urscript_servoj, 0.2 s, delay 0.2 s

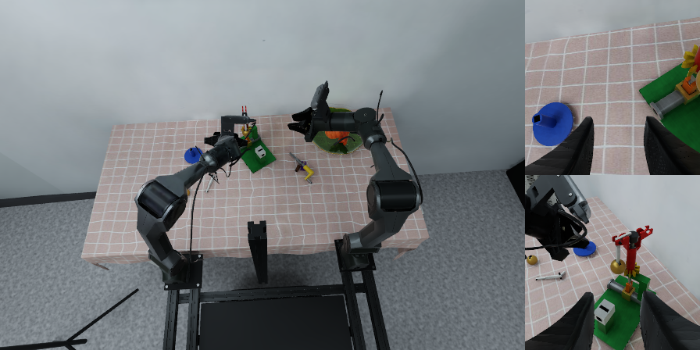R joints -5 89 -68 72 62 -98, 372 -127 287, 39 82 -42, 90 -44 -1, 32. L joints -38 102 -72 49 45 -65, 407 113 177, 68 16 -72, -1 -97 -22, 33. Camera -187 8 1011, 46 -2 -89, -8 -100 -2
servoj([-0.0787, 1.5547, -1.1798, 1.2619, 1.0907, -1.7175]) # right
rq_move(174) # right
servoj([-0.6689, 1.7872, -1.2625, 0.8599, 0.7834, -1.1338]) # left
rq_move(172) # left

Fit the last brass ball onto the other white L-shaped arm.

rq_move(173) # right
servoj([-0.5133, 1.7795, -1.1962, 0.5218, 0.8111, -0.6725]) # left
rq_move(168) # left
